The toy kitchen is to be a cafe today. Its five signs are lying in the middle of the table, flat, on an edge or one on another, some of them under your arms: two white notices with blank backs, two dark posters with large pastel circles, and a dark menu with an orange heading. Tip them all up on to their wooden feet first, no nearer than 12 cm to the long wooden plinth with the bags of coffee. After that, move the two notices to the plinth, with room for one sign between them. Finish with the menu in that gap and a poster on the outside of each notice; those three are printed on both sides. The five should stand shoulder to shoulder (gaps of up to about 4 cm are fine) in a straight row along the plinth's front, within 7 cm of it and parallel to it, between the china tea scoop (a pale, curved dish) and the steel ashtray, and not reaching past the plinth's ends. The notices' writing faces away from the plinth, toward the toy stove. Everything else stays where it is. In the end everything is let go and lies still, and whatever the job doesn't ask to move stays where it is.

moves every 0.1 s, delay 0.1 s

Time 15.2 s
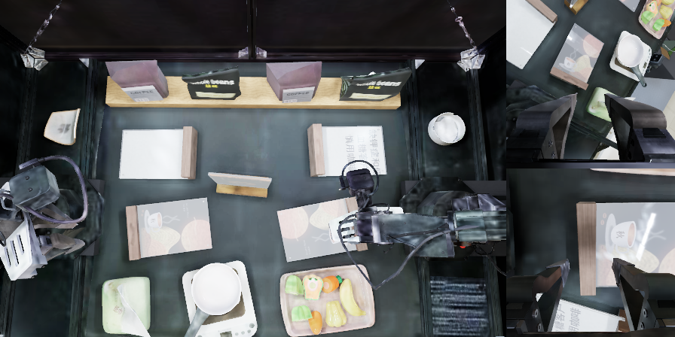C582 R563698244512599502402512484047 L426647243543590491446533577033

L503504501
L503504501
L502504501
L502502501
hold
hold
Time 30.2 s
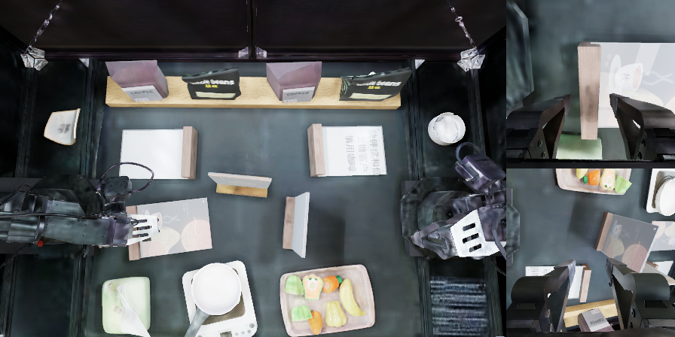C582 R574649241458591495411458483033 L428708241487599498402487487045

L498502499
hold
hold
hold
L500501500500501500460
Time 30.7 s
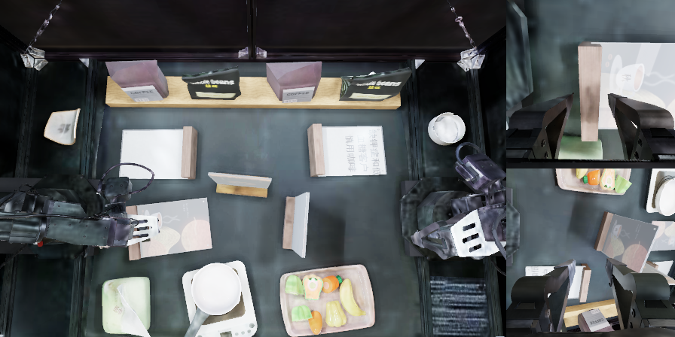C582 R574649241458591495411458483033 L428708241487599499402487487042

L500501500500501500460
L499501500500500500474
L499500500500500500479
L499501500500501500479
L499501500500501500479
L500494501
L500488500
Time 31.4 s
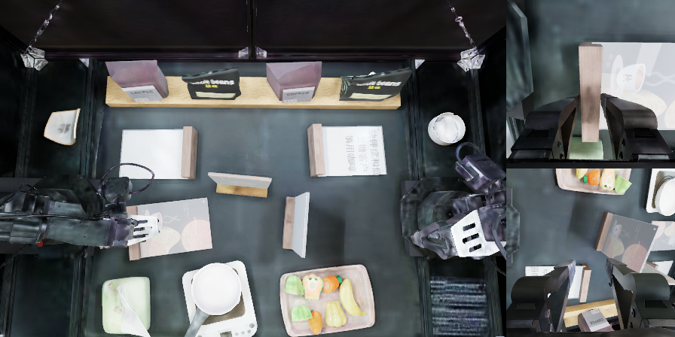C582 R574649241458591495411458483033 L428708241486599499402486487022

L500482500
L503477499
L507482499
L507489499
L507494499
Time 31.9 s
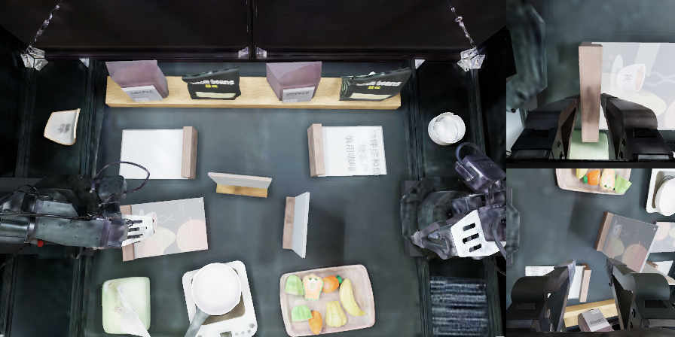C582 R574649241458591495411458483033 L426703241484599499402484488022

L507494499
L507494499
L507494499
L506496500
L503498500
L502499500
